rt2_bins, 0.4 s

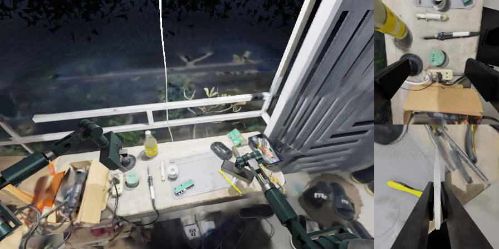R 588 -261 55, 30 -17 -94, -51 -86 0, 9. L 589 307 188, 6 -26 -96, -98 -22 0, 80. Base. Camera 107 1 935, 71 0 -71, 0 -100 0

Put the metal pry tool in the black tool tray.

0 122 131 142 128 128 128 247 128 128 128 128 128 128 2 128 128 128
